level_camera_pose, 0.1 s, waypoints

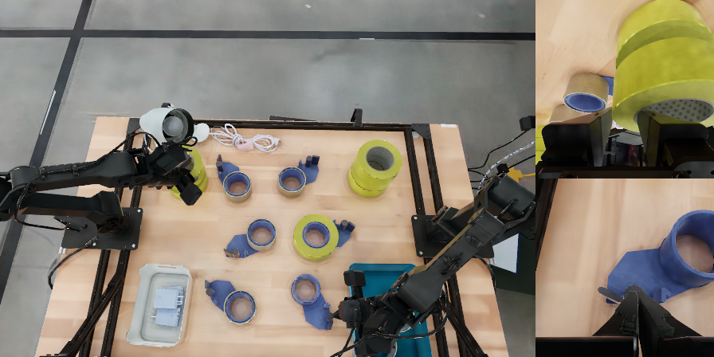R 172 947 68, -57 82 -3, -6 -1 100, 0. L -216 926 433, 44 82 37, -65 1 76, 26. Camera 1040, 0 91 42, 100 0 0
R543737267443582497494499600000 L446731358544582537435501576026

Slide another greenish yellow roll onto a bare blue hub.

R542738267442582501501500600000 L446731358543583536435501576000
